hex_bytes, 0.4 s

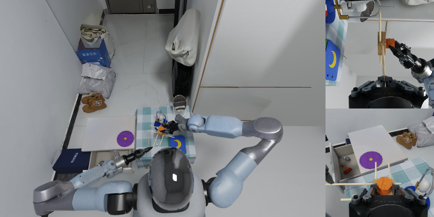R -24 1076 516, -67 71 22, 33 1 95, 32. L -93 1103 393, 90 0 44, 0 -100 1, 3. Camera 1327, -1 84 54, 100 2 0

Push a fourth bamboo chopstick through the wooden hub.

8037FB7FF800800800FFF8E57FB8E7800800800FFF
